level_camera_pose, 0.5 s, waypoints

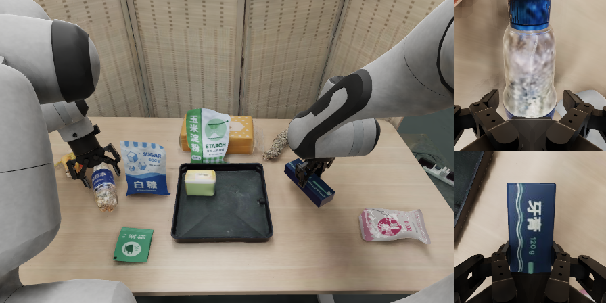R 264 633 552, 0 100 2, 86 -1 51, 47. L -368 694 584, 32 89 -32, 89 -17 41, 85. Camera 722, 2 69 72, 100 -3 0
R566658388500600502586499551047 L408673396532589468589483541085

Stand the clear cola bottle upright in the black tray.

R566657387500600500586500551047
